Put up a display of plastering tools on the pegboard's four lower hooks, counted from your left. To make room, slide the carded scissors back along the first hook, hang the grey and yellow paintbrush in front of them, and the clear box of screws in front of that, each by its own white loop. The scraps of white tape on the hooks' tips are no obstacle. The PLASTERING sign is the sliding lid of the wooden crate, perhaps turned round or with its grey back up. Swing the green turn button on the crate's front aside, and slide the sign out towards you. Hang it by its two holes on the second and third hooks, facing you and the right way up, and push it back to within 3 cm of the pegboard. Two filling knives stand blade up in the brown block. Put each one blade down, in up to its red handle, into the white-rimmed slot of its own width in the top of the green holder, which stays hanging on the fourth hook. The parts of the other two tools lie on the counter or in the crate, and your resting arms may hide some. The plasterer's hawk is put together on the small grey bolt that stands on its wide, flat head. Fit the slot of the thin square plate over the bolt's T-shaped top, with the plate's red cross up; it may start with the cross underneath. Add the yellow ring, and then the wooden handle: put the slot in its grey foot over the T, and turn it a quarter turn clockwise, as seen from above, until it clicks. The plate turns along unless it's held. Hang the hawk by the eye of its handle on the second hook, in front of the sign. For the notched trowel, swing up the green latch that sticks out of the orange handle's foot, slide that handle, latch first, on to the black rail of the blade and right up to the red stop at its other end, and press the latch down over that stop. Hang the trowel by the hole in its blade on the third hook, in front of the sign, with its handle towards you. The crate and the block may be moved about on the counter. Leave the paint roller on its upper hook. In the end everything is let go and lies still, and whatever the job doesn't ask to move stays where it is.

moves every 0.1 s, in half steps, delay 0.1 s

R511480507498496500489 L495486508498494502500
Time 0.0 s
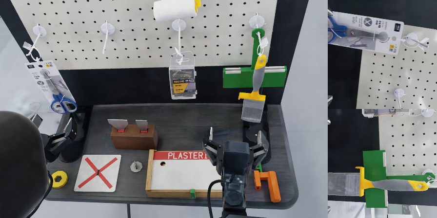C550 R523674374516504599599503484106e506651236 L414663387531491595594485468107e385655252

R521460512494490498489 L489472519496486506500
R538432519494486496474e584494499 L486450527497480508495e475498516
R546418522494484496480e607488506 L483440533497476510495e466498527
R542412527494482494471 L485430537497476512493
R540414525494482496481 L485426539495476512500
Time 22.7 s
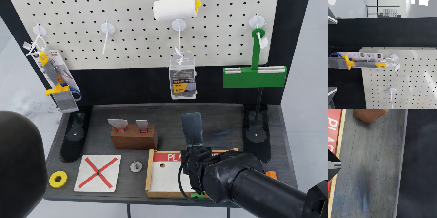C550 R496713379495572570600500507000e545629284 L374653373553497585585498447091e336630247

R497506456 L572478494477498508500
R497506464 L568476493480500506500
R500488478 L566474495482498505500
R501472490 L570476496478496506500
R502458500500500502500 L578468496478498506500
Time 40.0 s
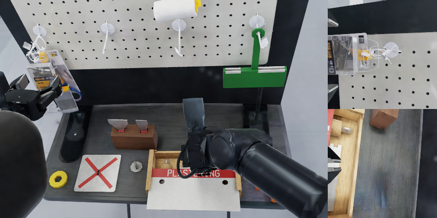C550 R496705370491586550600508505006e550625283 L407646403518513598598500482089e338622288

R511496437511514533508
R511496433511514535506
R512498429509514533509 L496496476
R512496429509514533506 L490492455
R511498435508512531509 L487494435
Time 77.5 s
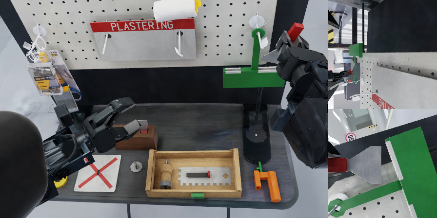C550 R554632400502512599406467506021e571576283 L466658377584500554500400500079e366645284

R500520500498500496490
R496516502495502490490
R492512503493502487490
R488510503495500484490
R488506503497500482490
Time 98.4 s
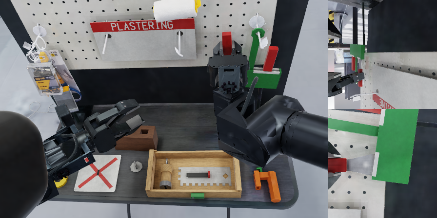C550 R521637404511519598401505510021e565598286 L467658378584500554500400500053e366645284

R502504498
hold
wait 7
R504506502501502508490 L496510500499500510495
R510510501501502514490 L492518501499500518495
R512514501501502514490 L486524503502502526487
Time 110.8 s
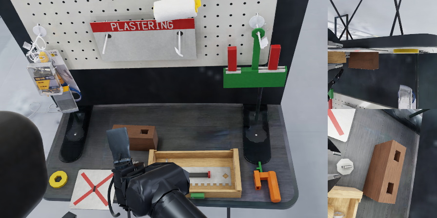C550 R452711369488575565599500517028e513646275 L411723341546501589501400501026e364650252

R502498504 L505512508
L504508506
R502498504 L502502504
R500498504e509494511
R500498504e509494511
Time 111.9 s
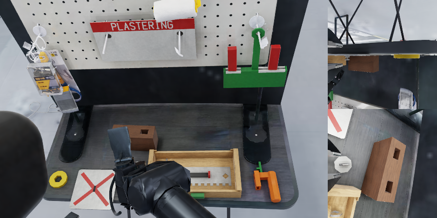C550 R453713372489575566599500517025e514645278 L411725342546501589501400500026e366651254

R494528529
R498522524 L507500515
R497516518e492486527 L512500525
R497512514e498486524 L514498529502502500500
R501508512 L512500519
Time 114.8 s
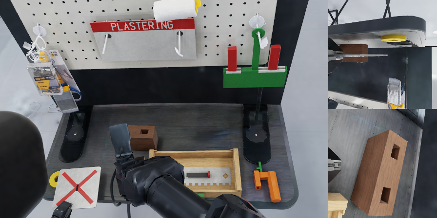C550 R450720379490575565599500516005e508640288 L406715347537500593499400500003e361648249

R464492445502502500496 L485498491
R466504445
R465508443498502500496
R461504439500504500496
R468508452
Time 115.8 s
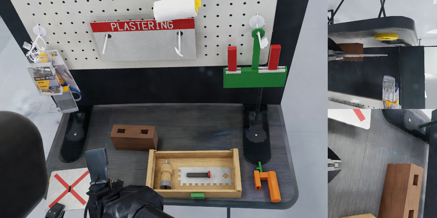C550 R438721362492574566599501511005e506644280 L403714345535500594500400500003e359647246

R502506500
R502502500500500498532
R504502498500500498532
R502502498500500500525
R500502498500500500507
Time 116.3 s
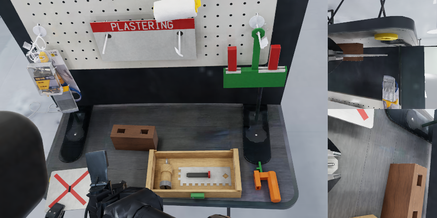C550 R438722362492574567599500511031e506644282 L403714346535500594500400500003e359647246

R503488490
R503472482
R502464478e534496503
R502468480e533494505
R503472486
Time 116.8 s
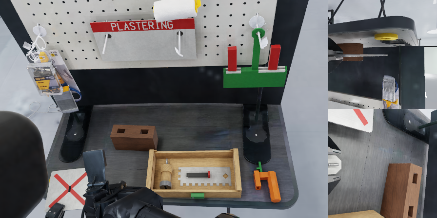C550 R438716359493575566599500510035e510643281 L403714345535500594500400500003e359647246

R501478488
R501484488
R501488490
R501490490
R503490490
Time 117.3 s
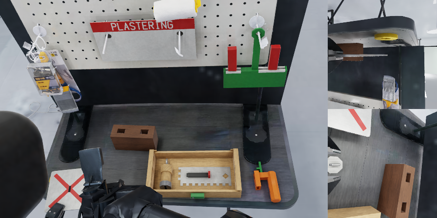C550 R438711357492574567599500511035e514643282 L403714345535500594500400500003e359647246

R503490490
R503492492
R502498494
R502502496e506496506
R502504496e504496506
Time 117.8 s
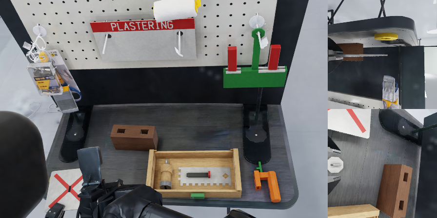C550 R438708355492574567599500511035e516643281 L403714346535500594500400500003e359647246

R504502500
R504504500
R504504498
R502504498
R502504498
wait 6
L512498519500492500497
L523496538502484502497
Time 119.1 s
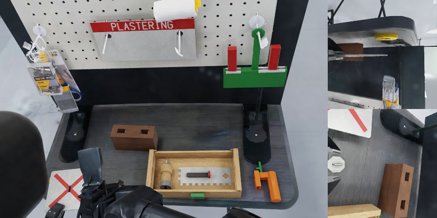C550 R439709355492574566599500511035e516642282 L403714346535500594500400500003e359647246

L548492548504482500497
L560494549506480500497
L553496536504486498497
L564500517502494496497
L568506503
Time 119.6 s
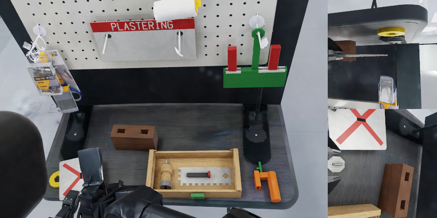C550 R439709355492574567599500511035e516642282 L413714355521498598502400498003e374652250

L576508496
L565508487498504498497
L553508482498506498497
L542508479498508498497
L534508479498506498497e501500508
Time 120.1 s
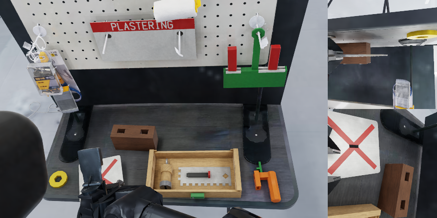C550 R439709355492574567599500511035e516642282 L426716353522499597502400499003e382654251

L523504486e495500510
L519502492500506500497
L516500495
L515502493
L517502491500504498497
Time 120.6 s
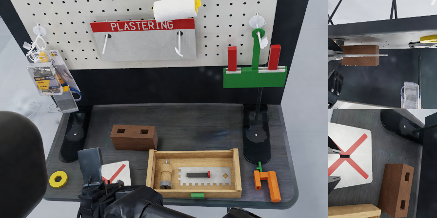C550 R439709355492574566599500511035e516642282 L431718349526500597501400500003e382654252

L517502491
L517504491
L515504493500502500497e497500512
L512500495e493500513
L508496501
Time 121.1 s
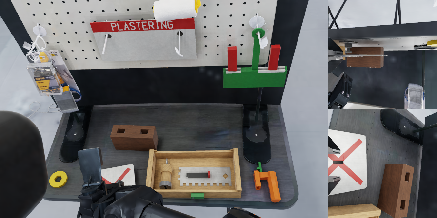C550 R439709355492574566599500511035e516642282 L435719347527501596500400501003e383654253

L502496504
hold
hold
L502502502
L502508504
L502512504
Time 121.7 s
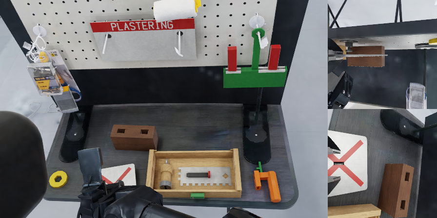C550 R439709355492574566599500511035e516642282 L435718347528500596501400500003e382654254

L504512502
L504512502
L502514500
L502514502e506500522
L502516502e506500524
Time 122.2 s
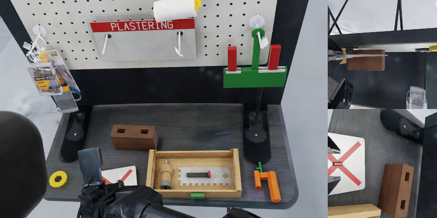C550 R439709355492574566599500511035e516642282 L435722347528500596500400500003e385655256

L506512504
L502510504
L504504502500502500523
L504500500500502500523
L502500500500500500519
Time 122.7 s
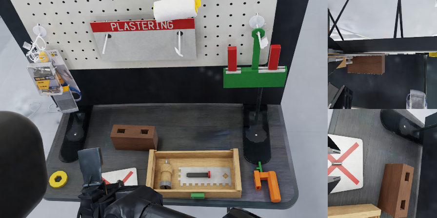C550 R439709355492574566599500511035e516642282 L435725348528500596501400500013e387655259

L502502498500500500506
hold
hold
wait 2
R513480491 L494500480
R527460484 L489500459
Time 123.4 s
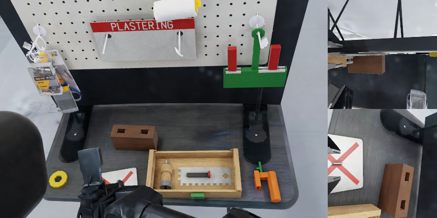C550 R439708355493574566599500511035e518642282 L435724347528499596501400499025e386655259

R547462486492502505500 L480504451498502504500
R564474495487504511500 L479504458497504508500
R564482503489506509500 L482502469497504508500
R563496507485508509500 L481500485497506512508
R563506509481508514500 L480496498495508518508
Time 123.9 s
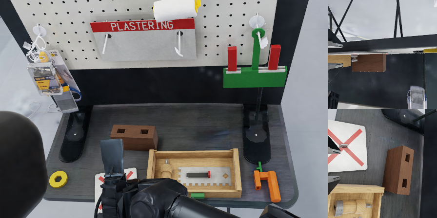C550 R451702352491579561599505509035e529640280 L432724340530501595504400500025e381654253

R575510516481508514500 L476494506497510518505
R575512516481508514506 L474492506498512520508
R575512516481510512506 L471492508496512526507
R566508519485510509500 L475490510498510522505
R558506518487508509500 L471488512496512526508
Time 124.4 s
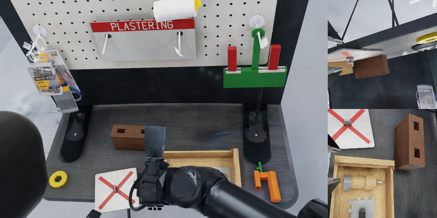C550 R467706353483587546598518500039e540635278 L427723341537511592522403503038e369652253

R555506516485506511500 L467486515495516533507
R539502513490504505500 L459482519497518534512
R519496513e500502496 L457484519497518534508
R498494504e494508494 L457484519497516534512
L459484519495516535508
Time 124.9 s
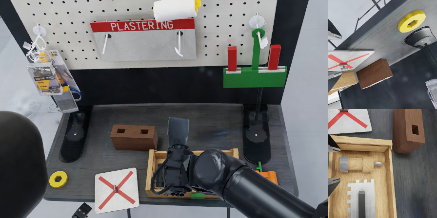C550 R477708356480590538597524495040e545632279 L418720345544528585551414502052e353644259

L462484521495518535511
L462482523497518534508
L460482525499516536506
L462484525497516534500
L464486529497516534500
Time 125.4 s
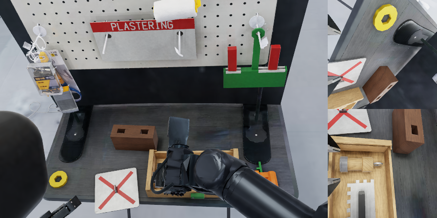C550 R477708356480590538597524494040e544633278 L410718349544546577575434497065e341634266

L464484533499516536500
L464486533499516536500
L464486531499516534500
L464484533499514534500
L466484533499514536500
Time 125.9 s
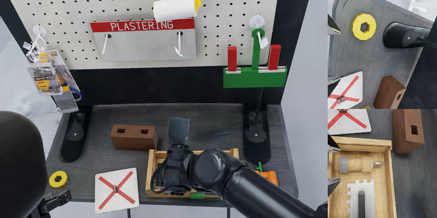C550 R477707356480590538597524494040e544633278 L401716355538562569591460487065e334625273

L468484533499516534500
L470484532500514530500
L478486526502508520500
L483490517499506518500
L485494511499508518500
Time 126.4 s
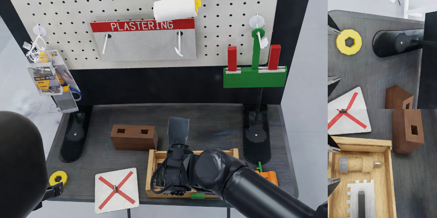C550 R477707356480590538597524494040e544633278 L394714361528572564596483477065e332620279

L487490515501508514500
L487494513499506514500
L491496509499502508500
L493494511501502508500
L491496509499504510500
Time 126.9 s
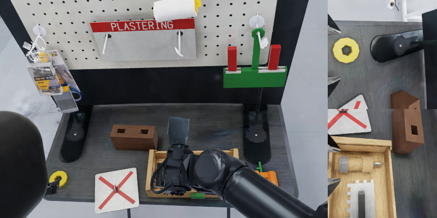C550 R477707356480590538597524494040e544633278 L391713363522575562596494473065e332618282

L491494511499506512500
L495494508501504508500
L498496504
hold
hold
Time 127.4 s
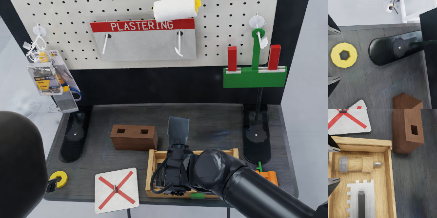C550 R477707356480590538597524494040e544633279 L390712365519577561595500470065e332618283

hold
R495518510 L500508504500492500500
R491536519 L503512510500484500500
R491540519 L511520513500478498500
R493534517 L513522515500476498500
R495526514 L513524515500478498500
R495520512 L511522515500480498500
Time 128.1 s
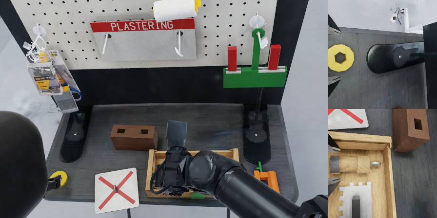C550 R476715359480590538597524494040e539634281 L390716368509576564599501485065e336623284

R495516510 L507524515500486498500
R497514508 L507524515498492498500
R496512506 L505520514
R498506506 L505508510
R498504504 L503506510
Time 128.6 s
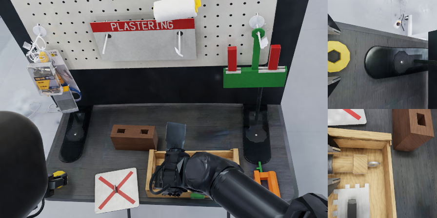C550 R475719361480590538597524494040e536635283 L392721371504577564600500494065e342628286

R498504506 L501510510
R498506506 L501512512
R498506506 L501512512
R498508506 L501510510
R498504504502500500478 L502506506500500500475
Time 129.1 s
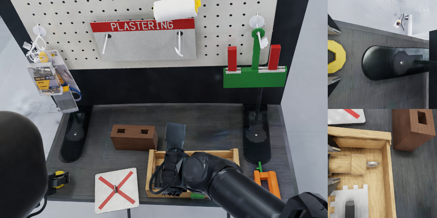C550 R474721362480590538597524494040e535635283 L392723374504577564600500494065e344629287

R498500502502500500478 L502502502500500500475
R500498500500500502485 L502502500500500500481
R500500498500500500486 L500502500500500500487
R500500500500500500486 L500502500500500500487
R498500500500500500486 L500502500500500500487
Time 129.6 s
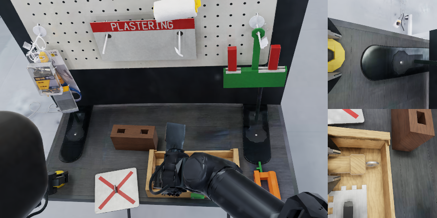C550 R474721362480590539597524494034e535635283 L392724374504577564600500494053e344629288

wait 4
R506482500 L506476498
R512464501 L512450497
R512454503 L538448493502506500490
R510452503 L558462491502512500490
R506456504 L565478485500514498490
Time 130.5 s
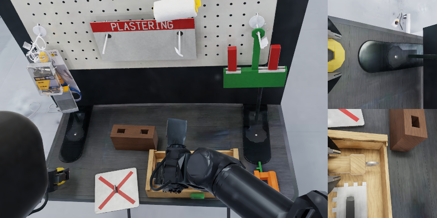C550 R476715361481590538597523494034e538634283 L397717373505577564600501492053e343628288

R506464504508498499490 L569484487502514498490
R504468502514496497490 L571492484502514500490
R504472496516496497490 L579496480500514500490
R500482494510496497490 L555494488500510498490
R499492492514494497490 L555492490502510498490
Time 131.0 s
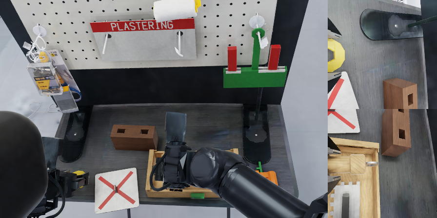C550 R477707362481587545597522498034e542633280 L411716368511577563598501481053e346630290

R497492492522494494490 L561496485502512500490
R497496486522492494490 L579496480500516498490
R493494483526490494490 L579496482500514498490
R497490484533490491490 L577494486502512500490e538524503
R495498482520492494490 L549496490500508500490e526520498
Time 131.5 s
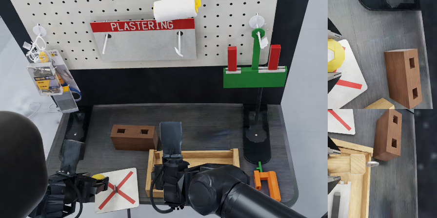C550 R477703362483576563598515508034e546633274 L429715364519577561595501469053e352633292

R494500480516492495490 L544502493
R497490492525492492490 L542508495
R495498486520494494490e502510472 L542504495
R495498484522492494490e502510470 L520502496
R497490488530490494490
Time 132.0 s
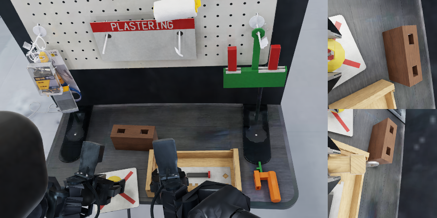C550 R476701360483562576598506517034e548635268 L439716362521577560594500467053e359637293

R495492482533488491490
R496496480531490490490
R496498480531490490490
R499496484533490489490
R497498482533488489490
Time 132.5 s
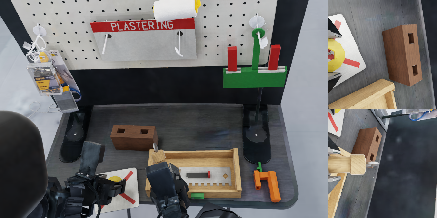C550 R475697358479537591596491526034e548637262 L439716362521577560594500467053e359637293

R497496484531488492490
R499502488518494495490
R499502490518494495490
R495492490527492492490
R499498490523494492490
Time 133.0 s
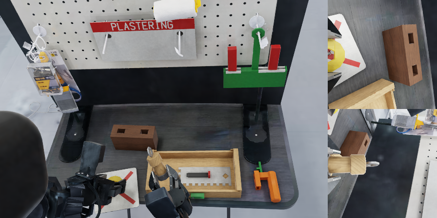C550 R474695356474517595593479529034e545639260 L439716362521577560594500467053e359637293

R499500492520494494490
R500500496512496497490
R502504498
hold
hold
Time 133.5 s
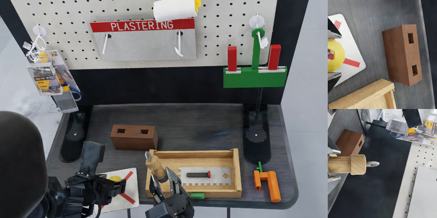C550 R474694354471505595591471530034e543640260 L439716362521577560594500467053e359637293

L500504498
L500508498
L500516498
L502518498
L502518496
L502516498
L502516498
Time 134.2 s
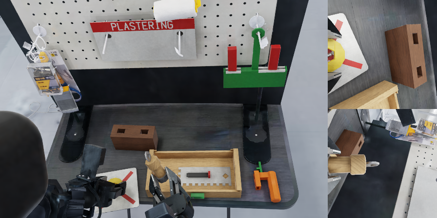C550 R474694354470505595591471530034e543640260 L438719362521577561595500467053e360638292

L502516498
L504516498
L504510498500502500514
L504502498500502500513
L502500498500500498511
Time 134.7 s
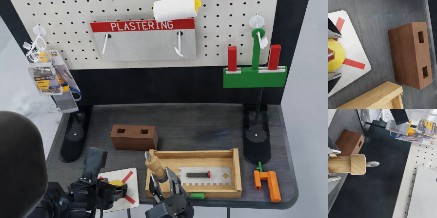C550 R474694354470505595591471530034e543640260 L439722362521577561594501467055e362639292

hold
hold
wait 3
L497476490
L495454482
L498426476498496496500
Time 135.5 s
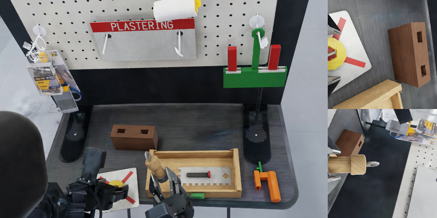C550 R474694354470505595591471530034e543640260 L439721361521577560594500467065e361639291

L504412472495492492500
L526404476493484483495
L538408477490478477495
L548408478488476473492
L550410476486476473494
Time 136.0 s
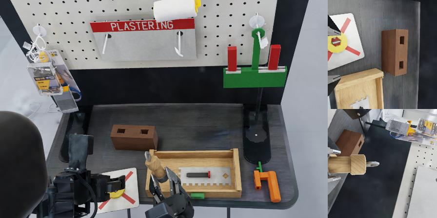C550 R474694354470505595591471530034e543640260 L443698354523578558597486481061e355637289

L552410478488476473491e527526482
L554410478488476473494e536530479
L559438481488482479493
L558464491493488485500
L550480496495492490500
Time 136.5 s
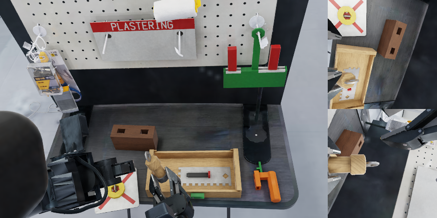C550 R474694354470505595591471530034e543640260 L456678350528579555594466502050e361642287

L540484497495494492500
L526490500498496494500
L520498502
L518504505
L520504502
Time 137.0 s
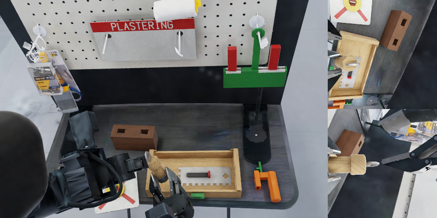C550 R474694354470505595591471530034e543640260 L463676349529579554592461507049e368644287

L518504503
L516504505
L516502505
L516502505
L512502503
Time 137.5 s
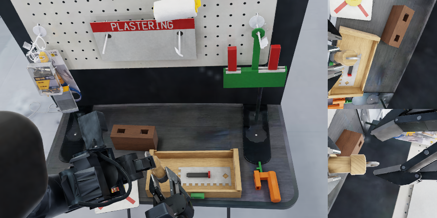C550 R474694354470505595591471530034e543640260 L467678350529579554592461507049e372645288

L506500502
L504498502
hold
hold
hold
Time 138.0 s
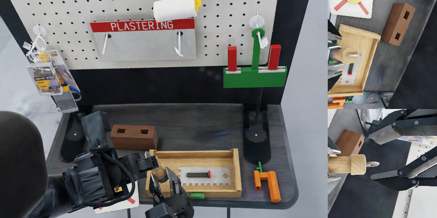C550 R474694354470505595591471530034e543640260 L468678350529579554592461507049e374646288

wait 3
L507516508
L511530513
L511530511
L509522511
L509518511
L507516511
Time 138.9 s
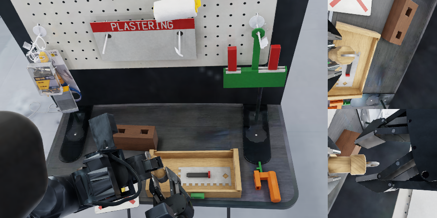C550 R474694354470505595591471530034e543640260 L470683353529579554592461507049e376646288

L506510506
L504508506
L505510508
L505512510
L505512508
